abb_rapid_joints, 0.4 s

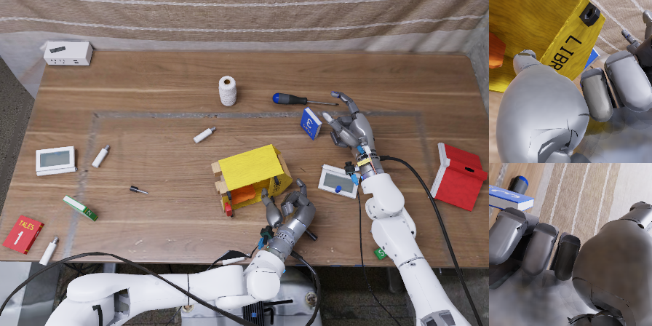R joints -50 -32 -19 -80 38 14 2, 662 -198 193, 47 85 24, -82 33 46, 95, tips -46 -113 235, -52 -223 235, -14 -149 134, 6 -152 126, 27 -156 120. L joints 21 29 93 -108 151 -14 -48, 487 -77 91, 95 31 -1, 31 -95 0, 84, tips -53 122 235, -58 219 233, -9 137 132, 10 139 129, 36 142 125. Camera 108 25 1037, 43 -1 -90, -1 -100 0
T_ROB_R: MoveAbsJ [-49.8,-32.1,-19.2,-80.2,38.2,13.9,1.8], vmax, fine, tool0;
T_ROB_R: g_MoveTo 95.0;
T_ROB_R: Set_thumb [-45.9,-113.5,235.2];
T_ROB_R: Set_index [-52.1,-222.7,234.7];
T_ROB_R: Set_middle [-14.3,-149.0,134.5];
T_ROB_R: Set_ring [6.0,-151.6,125.5];
T_ROB_R: Set_little [26.7,-155.6,120.2];
T_ROB_L: MoveAbsJ [20.7,28.8,93.1,-108.3,151.4,-13.9,-47.7], vmax, fine, tool0;
T_ROB_L: g_MoveTo 84.2;
T_ROB_L: Set_thumb [-53.2,122.0,235.0];
T_ROB_L: Set_index [-57.8,219.0,232.6];
T_ROB_L: Set_middle [-9.1,137.5,132.5];
T_ROB_L: Set_ring [10.2,139.4,129.0];
T_ROB_L: Set_little [36.1,142.1,125.4];

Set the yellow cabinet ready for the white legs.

T_ROB_L: MoveAbsJ [20.4,29.0,92.8,-107.9,151.2,-13.6,-47.3], vmax, fine, tool0;
T_ROB_L: g_MoveTo 83.4;
T_ROB_L: Set_index [-57.8,219.1,232.6];
